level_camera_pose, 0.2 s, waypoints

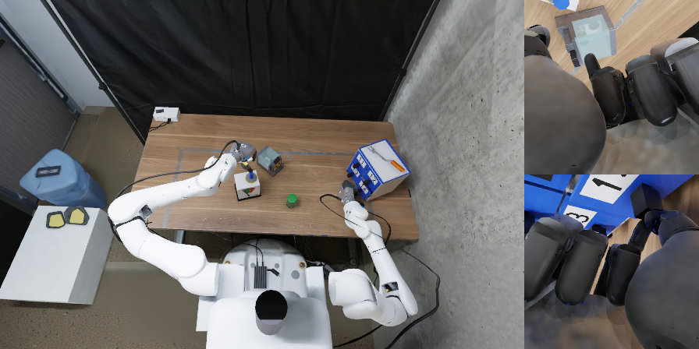R 481 1257 572, 80 50 32, 37 0 -93, 0, tips -48 -161 220, -48 -165 219, -27 -140 130, -8 -146 122, 9 -152 116. L -39 1063 618, 0 100 -1, 11 1 99, 42, tips -63 146 219, -63 199 219, -28 152 127, -8 157 118, 9 162 111. Camera 1314, 1 88 47, 100 -1 0
R620814393580550532537500407000t500500500i500500500m500500500r500500500l500500500 L490766405500600499511501599042t500500500i500500500m500500500r500500500l500500500

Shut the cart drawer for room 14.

R621814393580550532537500407000 L490766405500600499511501599044t500501500i500499500
